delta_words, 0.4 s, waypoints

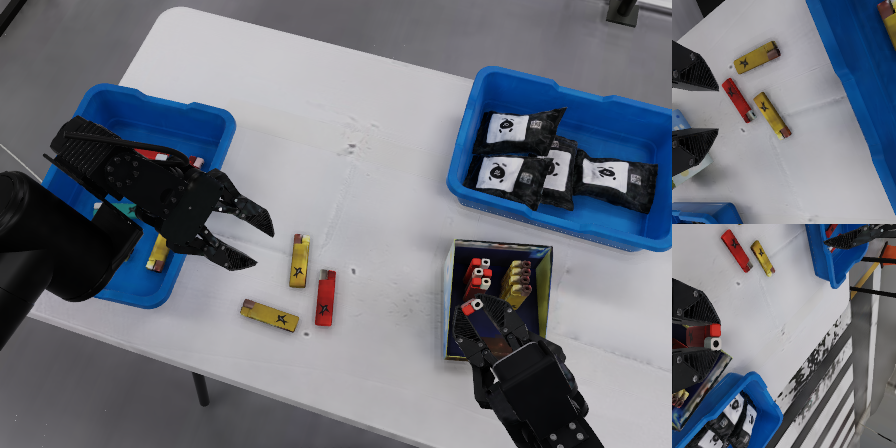R 156 698 229, -27 50 82, 84 -29 45, 23. L -101 728 329, 49 87 2, 52 -32 79, 36. Camera 874, 0 90 44, 100 0 0

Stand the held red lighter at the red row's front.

R right 19 down 29 away 8 tipnear 11 cw 21 tipleft 9 close 11 L left 134 down 37 away 30 ccw 12 tipleft 23 open 1
